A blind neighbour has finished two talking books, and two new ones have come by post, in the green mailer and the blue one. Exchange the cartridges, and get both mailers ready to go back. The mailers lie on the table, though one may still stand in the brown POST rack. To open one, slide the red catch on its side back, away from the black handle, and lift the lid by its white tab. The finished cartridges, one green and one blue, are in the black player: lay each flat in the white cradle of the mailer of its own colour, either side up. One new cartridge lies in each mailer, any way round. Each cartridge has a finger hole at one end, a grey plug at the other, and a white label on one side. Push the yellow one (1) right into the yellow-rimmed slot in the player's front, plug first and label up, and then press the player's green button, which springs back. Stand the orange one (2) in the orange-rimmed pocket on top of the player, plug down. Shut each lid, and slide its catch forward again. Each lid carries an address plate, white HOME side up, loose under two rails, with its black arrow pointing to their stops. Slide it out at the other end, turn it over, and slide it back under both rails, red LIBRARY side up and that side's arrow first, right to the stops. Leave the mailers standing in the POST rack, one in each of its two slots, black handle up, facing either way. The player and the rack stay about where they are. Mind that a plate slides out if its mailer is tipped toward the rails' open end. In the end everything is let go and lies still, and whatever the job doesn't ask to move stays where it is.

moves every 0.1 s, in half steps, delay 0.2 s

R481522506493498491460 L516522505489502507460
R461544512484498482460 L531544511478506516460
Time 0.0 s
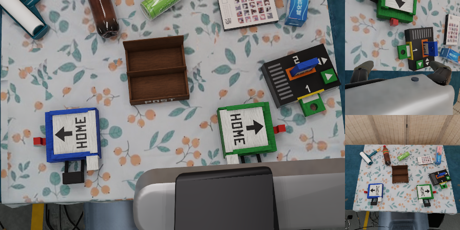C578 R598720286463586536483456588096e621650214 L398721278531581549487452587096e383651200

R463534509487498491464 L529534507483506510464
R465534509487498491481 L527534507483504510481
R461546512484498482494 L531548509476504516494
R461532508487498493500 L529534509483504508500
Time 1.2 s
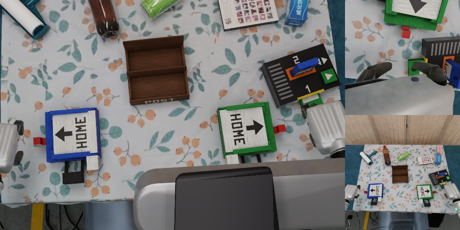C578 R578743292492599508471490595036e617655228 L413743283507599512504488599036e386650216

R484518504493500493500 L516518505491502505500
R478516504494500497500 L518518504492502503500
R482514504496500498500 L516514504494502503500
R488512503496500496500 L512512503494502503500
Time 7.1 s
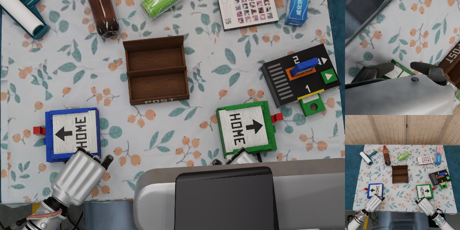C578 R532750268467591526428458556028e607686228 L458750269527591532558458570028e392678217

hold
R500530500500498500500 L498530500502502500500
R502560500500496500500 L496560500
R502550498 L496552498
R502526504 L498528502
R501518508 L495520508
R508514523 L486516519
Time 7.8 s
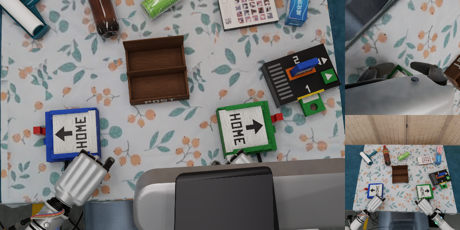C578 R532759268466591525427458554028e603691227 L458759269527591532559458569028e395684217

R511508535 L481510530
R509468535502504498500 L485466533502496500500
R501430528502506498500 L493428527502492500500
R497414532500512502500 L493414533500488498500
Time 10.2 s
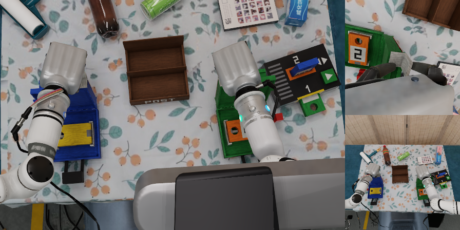C578 R531732321497600506462493592022e593662257 L447732322501600507516493598023e405647245

R493502513496500500500 L501506514494498499500
R495504514496502498500 L501506514494498501500
R495502514496502498500 L501506514
R493502513496500500500 L501506514496498500500
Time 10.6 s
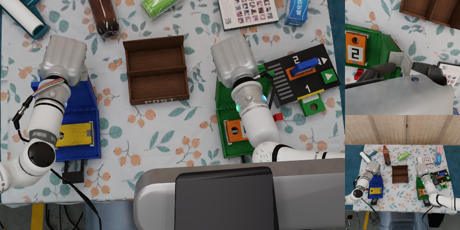C578 R531734325499600502464498593022e590660259 L446733325500600502514498599023e408646248

R493500507 L501504508
R496498504 L504500502
R496498502
R496498502
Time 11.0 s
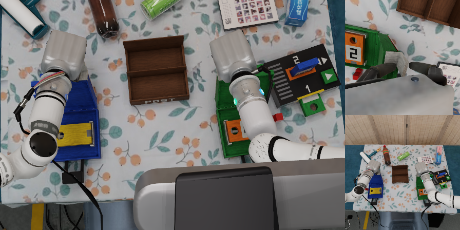C578 R530735326500600500465500594022e589660261 L446734327500600501513499599023e409645249

R496498500
R496498500
hold
hold
hold
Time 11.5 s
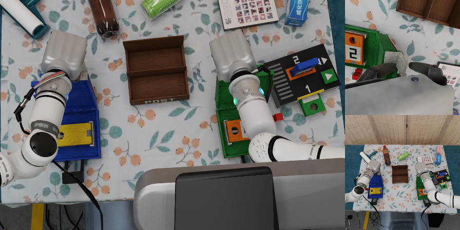C578 R530734327500600500464500593022e589659261 L446734327500600501513499599023e410645249

hold
R500468504 L500470504
R499436506 L497438506
R501444508502504502500 L495444508
R506472503502506504500 L498470500
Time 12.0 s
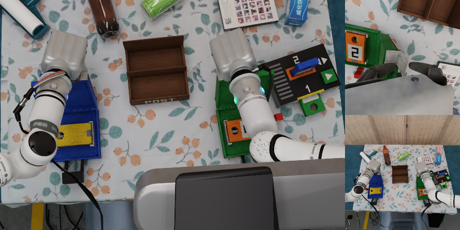C578 R530730327500600500464500593022e589657261 L446730327500600500514500599023e410642249

R518496498501512508540 L501500466498500500540
R526502496505518513540 L497510443500498502540
R533510495505520515540 L494518431500498502540
R520508496503514510530 L492510457502498502530
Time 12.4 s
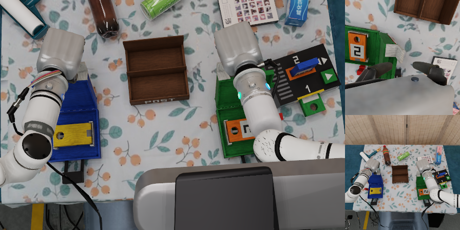C578 R532725328495600502470497595043e590653260 L446726323500600500514500599044e409637247

R522508496503514508517 L492512457502498502517
R522508496505518513506 L493516443502498502506
R531512495505520515500 L495526429
R520508496503514510500 L494516455
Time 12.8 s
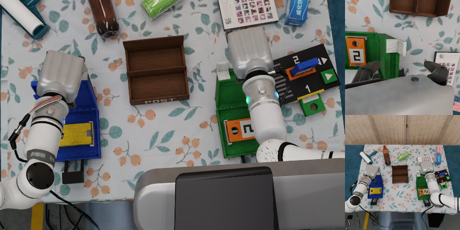C578 R536726327487599506482492598077e593658258 L446729312498600500513500599078e406639245

R529512495503518514500 L496512461
R537514493506526523500 L496512455
R549520493506532523500 L497510468
R545518492508532523500 L497502492
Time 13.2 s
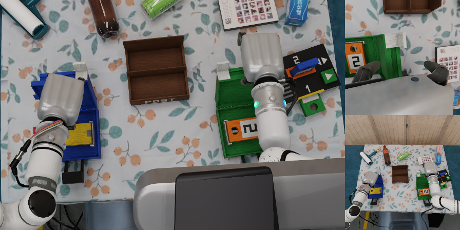C578 R542728326477597511497487599077e595665255 L445733301498600500513500599078e404643244

R547516492508532523500 L498498504
R551518493506532523500 L498498504
R549518495506532523500 L498498502
R549518493508534523500
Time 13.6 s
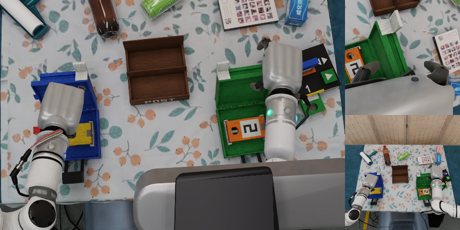C578 R552731325462589524524484596077e597676249 L445734298498600500513501599078e403645243

R547518492508532523500
R547520494506532523500
R549520497506532523500
R547522496508532523500
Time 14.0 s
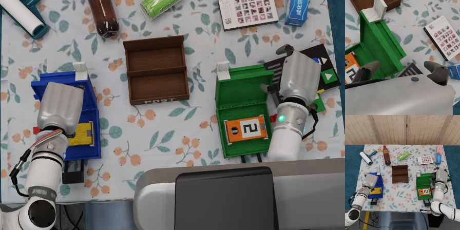C578 R560734324455581537545485588077e597683245 L445734298498600500513500599078e403645243

R547524496508532523500
R546524498508532523500
R546524498508532525500
R546526498508532525500
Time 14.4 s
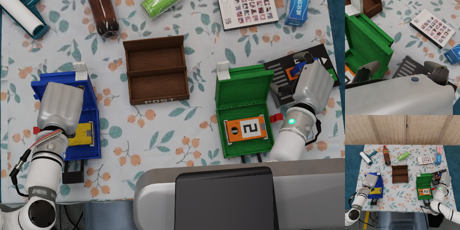C578 R568738324452570552566490575077e596690240 L445734298498600500513500599078e403645243

R544528500506532523500
R542528500506530523500
R526518498505518515500
R524516498503516512500
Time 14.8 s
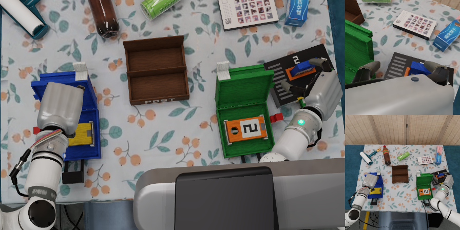C578 R577743324453558567582500557077e593695237 L445734298498600500512500599078e403645243

R526516500505518515500
R528518499503518514500
R516512498501512508500
R512510499501510506500
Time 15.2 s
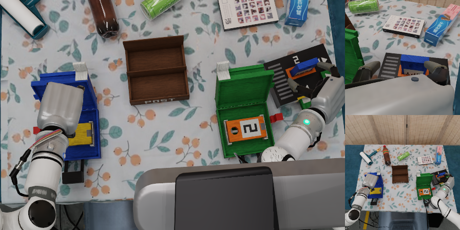C578 R582746325457551574588507547077e591697235 L445734298498600500513500599078e403645243

R514510499503510508500
R514510499503510508500e501494506
R514510499501510508500e501494508
R514508499501508506500
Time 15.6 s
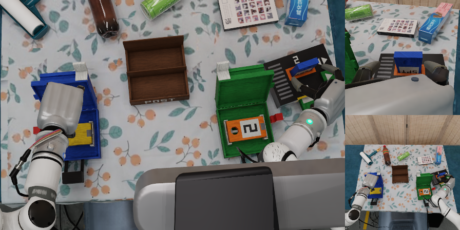C578 R585748325459547579591512540077e590698235 L445734298498600500513500599078e403645243

R516506500503510506500
R510508499502506504500
R506506499
hold
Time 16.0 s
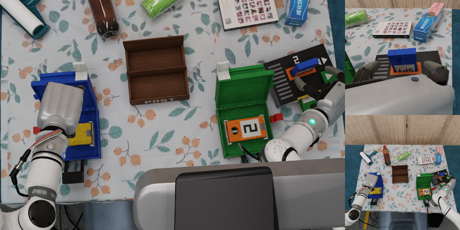C578 R588749325462543582592515535077e590698235 L445734298498600500513500599078e403645243

R502502498e501494506
Re501494506
hold
hold
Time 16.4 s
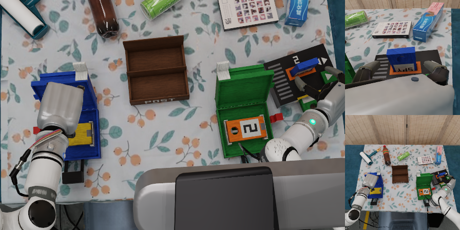C578 R588749325462543582592516535077e590698236 L445734298498600500513500599078e403645243

hold
hold
hold
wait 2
R495506512
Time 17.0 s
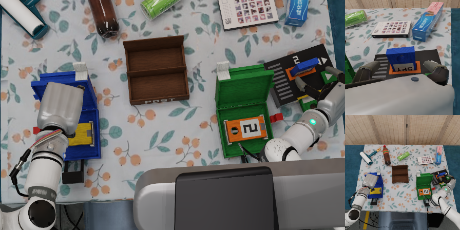C578 R588749325462543582593516534078e590697236 L445734298498600500513500599078e403645243

R488514523
R479518530
R479520530
R486512517500500502460
R493504505498500502460e497494512
